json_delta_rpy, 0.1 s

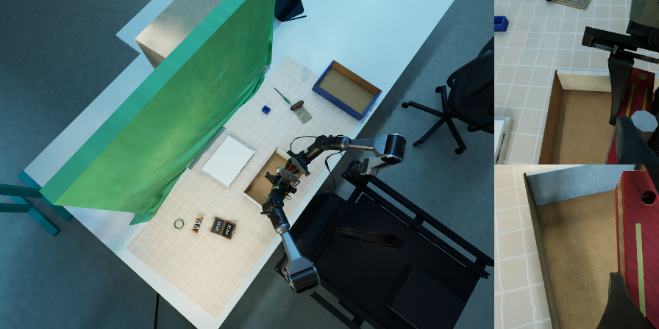R 291 -39 125, 19 74 -64, 97 -23 1, 30. L 299 -5 198, 18 -72 -67, -98 -16 -10, 14. Camera 319 238 1218, 13 -16 -98, -78 -63 0

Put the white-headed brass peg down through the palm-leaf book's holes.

{"right": {"grip": 0.00}, "left": {"position": {"x": -0.8, "y": -0.2, "z": -0.3}, "grip": 0.00}}
